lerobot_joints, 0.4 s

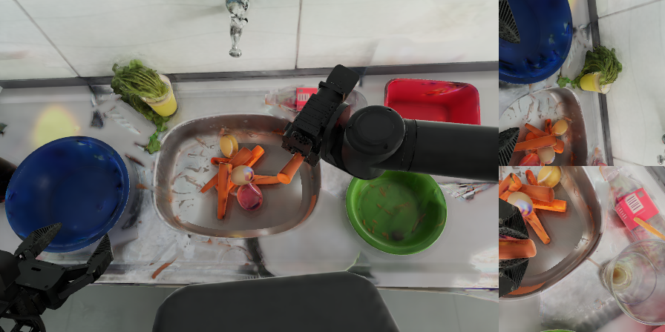R joints -75 -42 92 -116 -157 -23 -79, 420 -95 227, 13 1 -99, -59 -80 -9, 24. L joints 56 7 48 -159 27 46 -33, 277 335 300, 80 -22 -56, -26 -97 1, 95. Camera 134 -6 958, 34 3 -94, -5 -100 -5
{"right_j1.pos": -74.9, "right_j2.pos": -42.4, "right_j3.pos": 91.9, "right_j4.pos": -116.5, "right_j5.pos": -156.9, "right_j6.pos": -22.9, "right_j7.pos": -78.7, "right_grip.pos": 26, "left_j1.pos": 55.6, "left_j2.pos": 7.0, "left_j3.pos": 47.9, "left_j4.pos": -159.2, "left_j5.pos": 26.9, "left_j6.pos": 45.7, "left_j7.pos": -32.9, "left_grip.pos": 100}

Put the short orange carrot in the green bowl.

{"right_j1.pos": -77.5, "right_j2.pos": -52.3, "right_j3.pos": 95.9, "right_j4.pos": -124.8, "right_j5.pos": -153.8, "right_j6.pos": -18.1, "right_j7.pos": -77.4, "right_grip.pos": 0, "left_j1.pos": 55.6, "left_j2.pos": 7.0, "left_j3.pos": 47.9, "left_j4.pos": -159.2, "left_j5.pos": 26.9, "left_j6.pos": 45.7, "left_j7.pos": -32.9, "left_grip.pos": 100}
